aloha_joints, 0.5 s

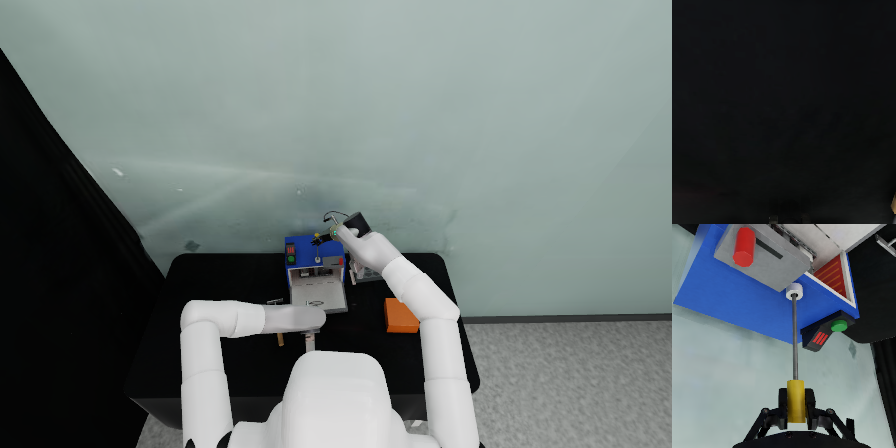R joints 99 2 -100 -35 -94 -46 -22, 668 79 300, 45 50 -74, -75 66 -1, 16. L joints -88 24 120 -88 31 3 -55, 487 106 27, 42 7 -91, -16 99 0, 22. Camera -103 12 1194, 69 0 -73, 3 -100 2
[-1.532, 0.412, 2.103, -1.538, 0.539, 0.045, -0.968, 0.31, 1.730, 0.033, -1.737, -0.618, -1.644, -0.806, -0.379, 0.23]

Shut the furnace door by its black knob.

[-1.550, 0.421, 2.098, -1.556, 0.529, 0.042, -0.980, 0.00, 1.638, 0.038, -1.754, -0.631, -1.651, -0.722, -0.337, 0.00]
